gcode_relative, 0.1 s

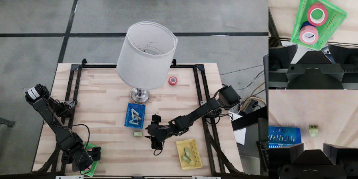R -133 -54 70, 4 72 -70, -100 6 0, 40. L -286 277 114, -33 -3 -94, 10 -99 -1, 78. Camera -311 9 1052, 42 1 -91, 1 -100 -1

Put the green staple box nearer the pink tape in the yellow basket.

T1 G91 G1 X0.0 Y3.0 Z-4.8 A0.0 B0.0 C0.0 S39.1
T2 G91 G1 X0.0 Y0.0 Z0.0 A0.0 B0.0 C0.0 S78.5
